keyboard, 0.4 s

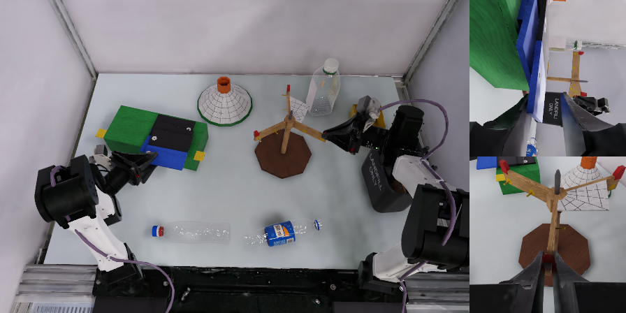R 244 783 536, -90 11 42, 42 0 91, 9. L -246 879 521, 52 11 84, 6 -99 10, 26. Camera 983, -1 86 51, 100 1 0

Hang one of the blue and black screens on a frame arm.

R> x9 L> f1 k1 x26
